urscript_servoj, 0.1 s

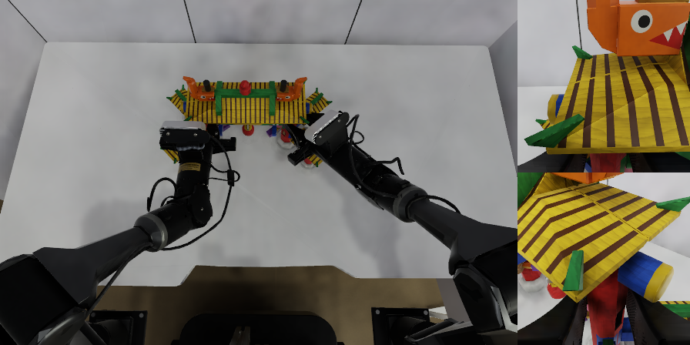R joints 20 106 -48 -31 -41 17, 428 -71 128, 72 64 -26, 66 -75 1, 30. L joints -41 104 -50 -55 -49 33, 431 114 138, 97 -3 -26, -3 -100 0, 30. Camera 121 4 750, 29 0 -96, 0 -100 0
servoj([0.3423, 1.8551, -0.8456, -0.5422, -0.7225, 0.2971]) # right
rq_move(178) # right
servoj([-0.7098, 1.8201, -0.8649, -0.9622, -0.8577, 0.5806]) # left
rq_move(178) # left

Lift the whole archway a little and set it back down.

servoj([0.3405, 1.8040, -0.8607, -0.5866, -0.6680, 0.3528]) # right
rq_move(255) # right
servoj([-0.7137, 1.7753, -0.8903, -1.0132, -0.8229, 0.6588]) # left
rq_move(255) # left
